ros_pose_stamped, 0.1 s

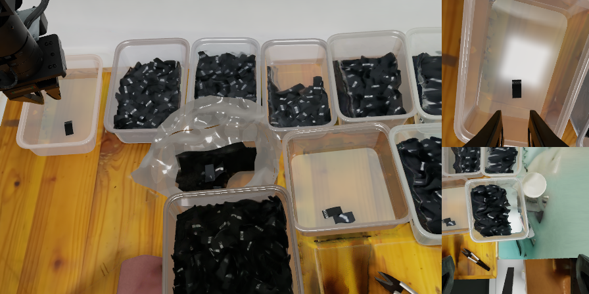R 276 -303 299, 46 3 -89, 3 -100 -1, 98. L 466 333 90, 15 2 -99, 29 -96 3, 23. Camera -3 -1 703, 52 10 -85, 6 -100 -8
right_pose: {position: {x: 0.2763, y: -0.3032, z: 0.2994}, orientation: {x: -0.972, y: -0.015, z: -0.235, w: 0.010}}
right_gripper: {position: 0.0982}
left_pose: {position: {x: 0.4661, y: 0.3335, z: 0.0896}, orientation: {x: 0.986, y: 0.149, z: 0.075, w: 0.002}}
left_gripper: {position: 0.0226}

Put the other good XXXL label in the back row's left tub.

right_pose: {position: {x: 0.2762, y: -0.3031, z: 0.2996}, orientation: {x: -0.972, y: -0.015, z: -0.235, w: 0.010}}
left_pose: {position: {x: 0.4499, y: 0.2930, z: 0.1397}, orientation: {x: 0.983, y: 0.145, z: 0.110, w: 0.012}}
left_gripper: {position: 0.0228}
